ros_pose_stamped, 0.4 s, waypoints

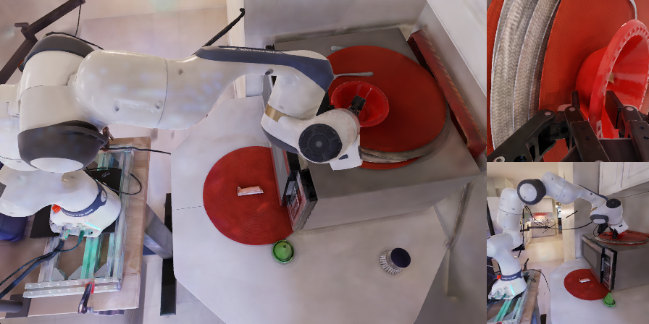R 771 86 349, 49 58 -66, 43 50 75, 32. Camera 459 -368 1028, 3 46 -89, 100 -8 -1
pose: {position: {x: 0.7712, y: 0.0859, z: 0.3486}, orientation: {x: 0.313, y: 0.855, z: 0.389, w: 0.142}}
gripper: {position: 0.0321}

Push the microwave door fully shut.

pose: {position: {x: 0.7394, y: 0.0493, z: 0.3934}, orientation: {x: 0.313, y: 0.855, z: 0.389, w: 0.140}}
gripper: {position: 0.0316}
